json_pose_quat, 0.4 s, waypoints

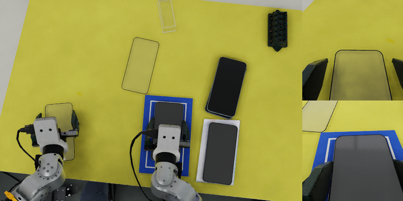R 282 -59 19, 87 -2 -48, -2 -100 1, 73. L 281 222 26, 86 14 -49, 16 -99 0, 79. Camera 144 -25 976, 20 1 -98, 7 -100 0
{"right": {"position": [0.282, -0.059, 0.019], "rotation": [0.008, 0.862, -0.008, 0.508], "gripper": 0.073}, "left": {"position": [0.281, 0.222, 0.026], "rotation": [0.039, -0.860, -0.071, -0.504], "gripper": 0.079}}

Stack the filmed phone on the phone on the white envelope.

{"right": {"position": [0.283, -0.059, 0.030], "rotation": [0.006, 0.860, -0.012, 0.510], "gripper": 0.060}, "left": {"gripper": 0.080}}
